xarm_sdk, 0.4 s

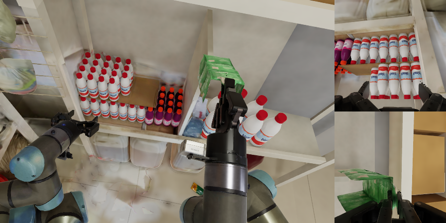R 351 -97 1117, 97 15 21, -21 -4 98, 9. L 373 310 728, 84 1 -54, -1 100 0, 87. Camera 18 2 1469, 54 2 -84, 25 -96 13
right.set_servo_cartesian([351.4, -97.4, 1116.6, 77.8, -0.4, 98.7])
right.set_gripper_position(92)
left.set_servo_cartesian([373.0, 310.4, 728.3, -180.0, 57.4, -179.3])
left.set_gripper_position(847)

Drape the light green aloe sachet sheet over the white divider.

right.set_servo_cartesian([436.4, -84.9, 1122.0, 72.9, -0.3, 98.3])
right.set_gripper_position(0)
